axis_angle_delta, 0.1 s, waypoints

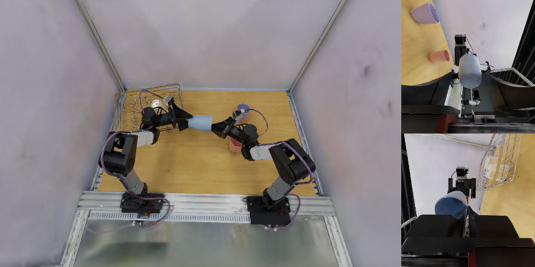R 317 -18 209, 53 84 8, 16 -1 -99, 4. L 329 77 241, 27 -96 7, -15 3 99, 86. Camera -170 16 945, 52 1 -86, 3 -100 0

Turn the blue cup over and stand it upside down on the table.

right rotation: -0.27 0.21 -0.94 0.3; gripper: 0.0
left position: -0.2 -0.5 0.1; rotation: 0.35 -0.41 0.84 1.7; gripper: 8.6
